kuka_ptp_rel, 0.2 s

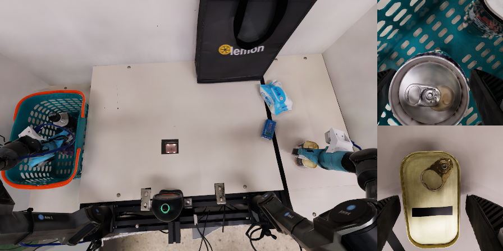R joints -60 84 -41 12 43 -44, 160 -488 186, 19 -6 -98, -36 -93 -1, 77. L joints 36 107 -47 6 19 -15, 266 503 108, 18 20 -96, 72 -69 -1, 85. Camera 112 -32 852, 29 -2 -96, -6 -100 0

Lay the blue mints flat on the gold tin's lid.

R: PTP_REL {A1 0.27, A2 -1.22, A3 -1.48, A4 -0.62, A5 2.52, A6 1.08}
R: GRIP(77.7)
L: PTP_REL {A1 -0.01, A2 -1.67, A3 -0.52, A4 -0.51, A5 1.96, A6 0.64}
L: GRIP(85.9)
